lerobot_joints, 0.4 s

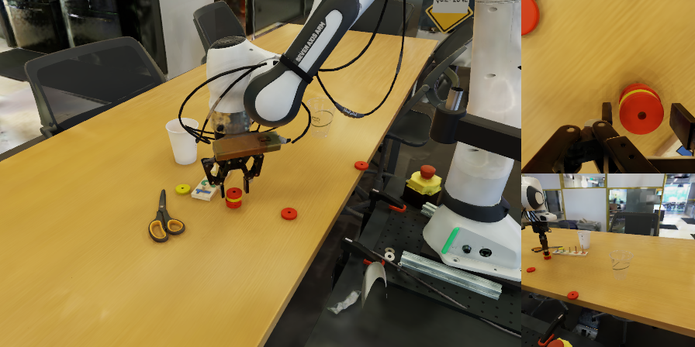R joints 5 12 18 -134 -7 145 68, 477 205 41, 0 0 -100, 64 76 0, 55. Camera 29 830 587, 43 -72 -54, -86 -52 0
{"j1.pos": 4.9, "j2.pos": 11.8, "j3.pos": 18.0, "j4.pos": -133.6, "j5.pos": -7.1, "j6.pos": 144.8, "j7.pos": 67.9, "grip.pos": 62}

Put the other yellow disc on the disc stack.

{"j1.pos": 4.3, "j2.pos": 10.8, "j3.pos": 18.3, "j4.pos": -128.7, "j5.pos": -6.2, "j6.pos": 139.0, "j7.pos": 57.2, "grip.pos": 72}
